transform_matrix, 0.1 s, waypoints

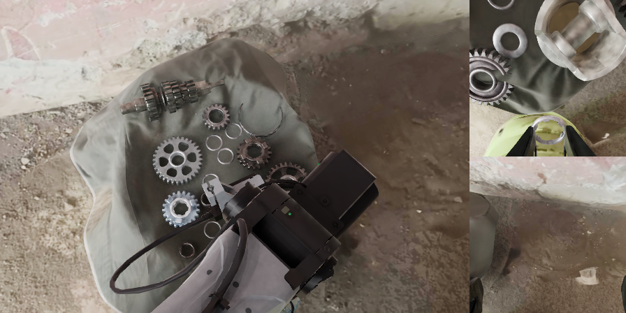R 280 -353 304, 49 0 -87, 1 -100 1, 98. L 158 -5 59, 0 -2 -100, 12 -99 2, 21. Camera 92 60 764, 29 -10 -95, -33 -95 0
right matrix: 0.871 0.005 0.491 0.280 0.007 -1.000 -0.002 -0.353 0.491 0.005 -0.871 0.304; gripper: 0.098
left matrix: 0.992 0.125 -0.003 0.158 0.125 -0.992 -0.024 -0.005 -0.006 0.023 -1.000 0.059; gripper: 0.021

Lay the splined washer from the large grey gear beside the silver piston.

left matrix: 0.986 0.166 -0.007 0.159 0.166 -0.986 -0.005 -0.009 -0.008 0.004 -1.000 0.021; gripper: 0.016
